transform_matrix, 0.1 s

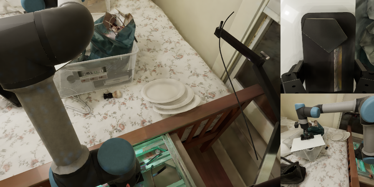R 654 120 302, -7 3 -100, 54 -84 -7, 58. Camera -200 -1 881, 55 -22 -80, -37 -93 0
matrix: 0.836 0.544 -0.071 0.654 0.547 -0.836 0.033 0.120 -0.042 -0.066 -0.997 0.302; gripper: 0.058

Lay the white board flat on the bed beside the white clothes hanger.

matrix: 0.612 0.788 -0.060 0.549 0.791 -0.612 0.029 0.159 -0.014 -0.065 -0.998 0.308; gripper: 0.018
